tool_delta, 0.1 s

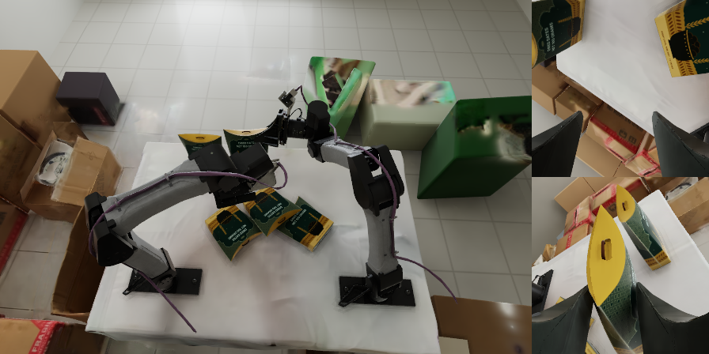R -28 787 620, -99 2 15, 14 55 82, 39. L -128 737 415, -6 87 49, 22 48 -85, 65. Camera 959, -1 86 51, 100 1 0

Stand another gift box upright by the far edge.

R485529501504506467495 L544557519519509525499
